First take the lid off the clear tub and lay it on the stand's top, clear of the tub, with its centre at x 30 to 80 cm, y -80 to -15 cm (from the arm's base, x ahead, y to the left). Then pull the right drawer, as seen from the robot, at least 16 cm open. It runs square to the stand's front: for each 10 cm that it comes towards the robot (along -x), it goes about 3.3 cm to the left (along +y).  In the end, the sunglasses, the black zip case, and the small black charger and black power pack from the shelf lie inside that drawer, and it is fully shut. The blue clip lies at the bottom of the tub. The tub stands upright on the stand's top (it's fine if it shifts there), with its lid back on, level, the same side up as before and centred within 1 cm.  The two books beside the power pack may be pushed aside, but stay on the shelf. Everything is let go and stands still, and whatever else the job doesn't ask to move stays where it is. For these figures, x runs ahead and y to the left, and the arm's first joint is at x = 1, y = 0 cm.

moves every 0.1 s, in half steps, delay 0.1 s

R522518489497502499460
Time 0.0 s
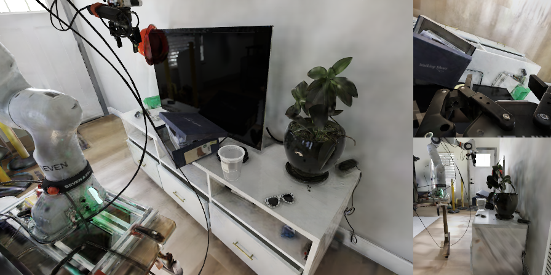C531 R410530490484596521414475545088e383463361

R542536477497504499460
R562554467495506498460
R559550470496504495460
R563552469498504494464
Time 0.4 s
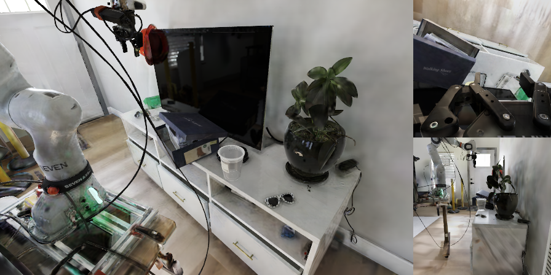C531 R416535487483597519416476548055e384463361

R565554468497504493474
R573558462497506493483
R560548468497504493493
R562550467497504493500
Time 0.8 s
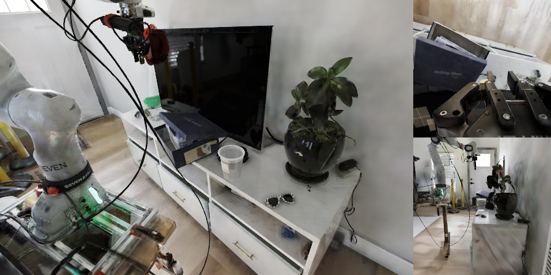C531 R425542482485597518417478552029e384463361

R564552466497504493500
R571560463497504493500
R561550469497502493500
R563552469497502493500
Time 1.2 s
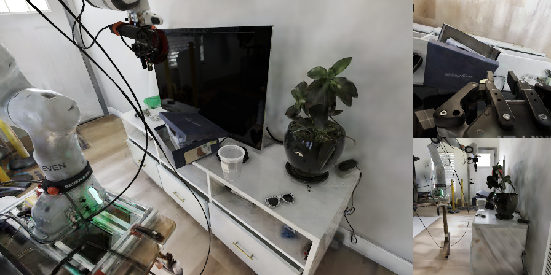C531 R432548478487598516419480555029e385463362

R565552468497502493500
R571558463497504493500
R560548468497502493500
R562550467497502493500
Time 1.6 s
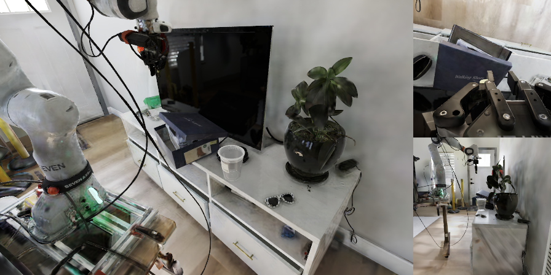C531 R440556474489598515420482557029e387462364

R564552466495504493500
R571558463495504493500
R560548468495502493500
R563550469497502493500
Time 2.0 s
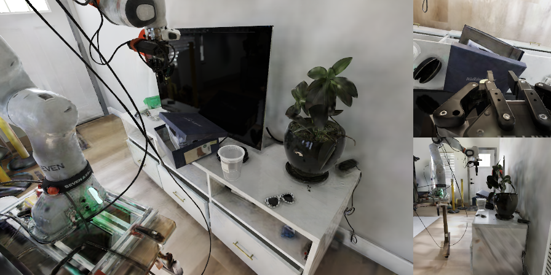C531 R450564469490599512422485561029e389462367

R565552468497502493500
R571558463495504493500
R560548466496502495500
R562550467495502493500
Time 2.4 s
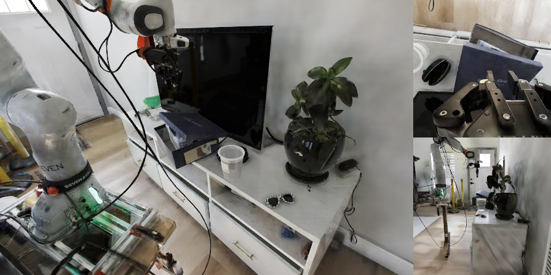C531 R457570465492599511424487563029e392463370

R564552466495502493500
R571556463495504493500
R558546468495502493500
R562550467495502493500
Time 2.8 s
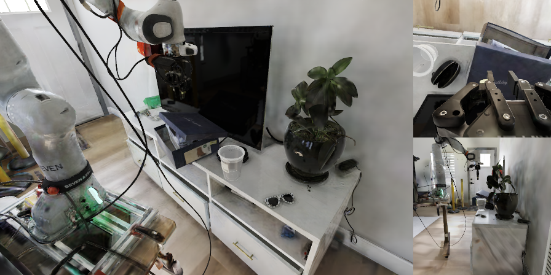C531 R467578460493599508426490566029e396463374

R566552465495502493500
R573556462495502493500
R563546469495502493500
R565546468495502493500
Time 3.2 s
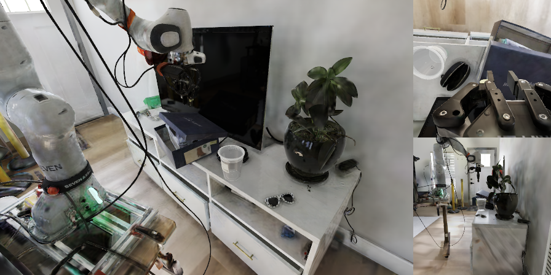C531 R474586455495600506428492569029e400464379

R570548470495502493500
R577552467493502494500
R569542473493502494500
R571546474493502494500
